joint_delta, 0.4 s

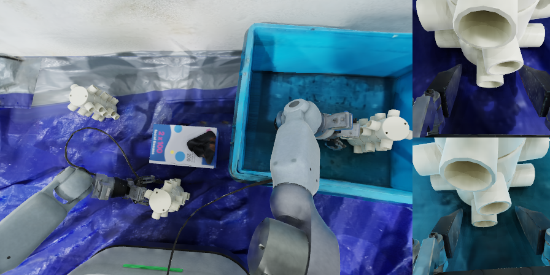R joints -32 78 47 20 45 17 53, 408 -599 16, -8 -71 -70, -99 10 1, 60. L joints 64 -61 8 -69 16 -19 53, 205 41 13, -13 -73 -67, -99 17 0, 58. Camera 305 -199 791, 13 11 -99, 2 -99 -11

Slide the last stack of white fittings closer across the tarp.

R344558477863484355624501 L535570460405447533523501
